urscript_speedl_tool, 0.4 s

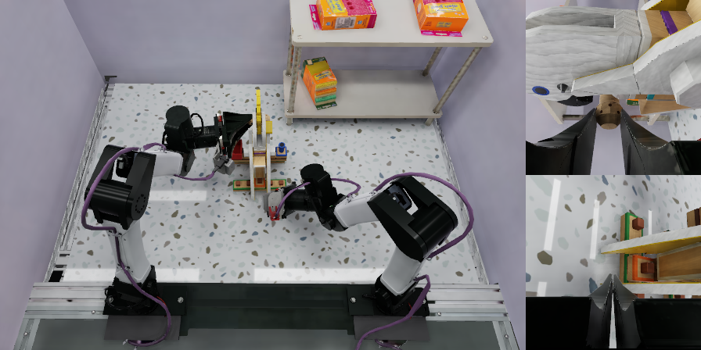R 18 917 450, -88 42 24, -5 -59 81, 0. L -35 768 599, 99 1 15, 0 100 -3, 26. Camera 961, 0 87 49, 100 -1 0

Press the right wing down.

speedl(in_tool([0.000, 0.001, 0.000, -0.01, 0.00, 0.00]), a=5) # right
rq_move(255) # right
speedl(in_tool([0.030, -0.010, -0.001, 0.00, -0.01, 0.00]), a=5) # left
rq_move(255) # left
